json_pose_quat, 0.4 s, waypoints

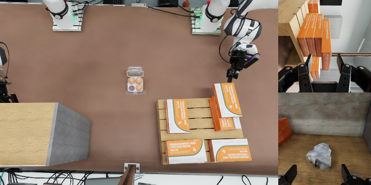R 757 -606 244, 90 21 -38, 21 -98 -4, 88. L 503 547 187, 94 -35 0, 0 0 100, 57. Camera 876 35 1040, -32 0 -95, -2 100 0
{"right": {"position": [0.757, -0.606, 0.244], "rotation": [0.076, -0.827, -0.079, -0.552], "gripper": 0.088}, "left": {"position": [0.503, 0.547, 0.187], "rotation": [0.581, 0.580, 0.405, 0.402], "gripper": 0.057}}

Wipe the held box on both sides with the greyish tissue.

{"right": {"position": [0.753, -0.614, 0.247], "rotation": [0.060, -0.823, -0.089, -0.558]}, "left": {"position": [0.502, 0.546, 0.188], "rotation": [0.582, 0.580, 0.405, 0.401]}}
